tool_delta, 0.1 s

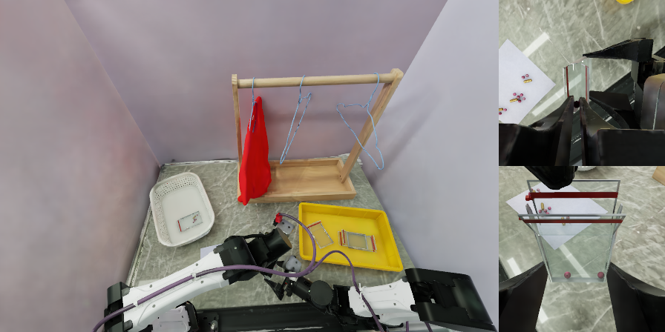R 55 784 192, -80 19 56, 57 -1 82, 66. L 35 685 200, 33 84 42, 80 -2 -60, 6. Camera 893, -2 75 66, 100 3 0

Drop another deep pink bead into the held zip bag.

R500500500500500500488 L507501501502505497494
